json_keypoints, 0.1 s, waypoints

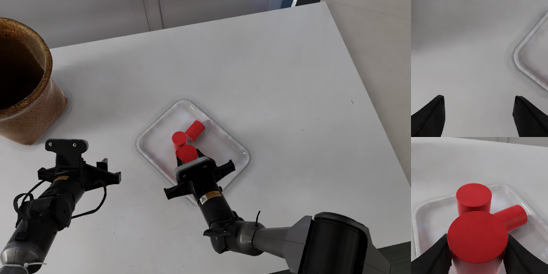R 343 -16 89, 88 19 -43, 22 -98 1, 44. L 363 200 135, 61 -16 -77, -26 -96 0, 60. Camera 83 -1 901, 35 -7 -93, -20 -98 0
{"right": {"points": [237.6, -39.0, 140.8, 336.3, 15.2, 88.4, 350.1, -47.5, 88.9]}, "left": {"points": [289.8, 220.0, 228.3, 352.8, 161.7, 135.3, 373.8, 238.9, 135.6]}}

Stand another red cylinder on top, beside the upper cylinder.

{"right": {"points": [237.9, -39.0, 141.8, 333.2, 29.2, 89.6, 352.9, -59.3, 88.7]}, "left": {"points": [290.2, 219.3, 229.1, 353.2, 161.5, 135.6, 374.1, 239.5, 136.4]}}
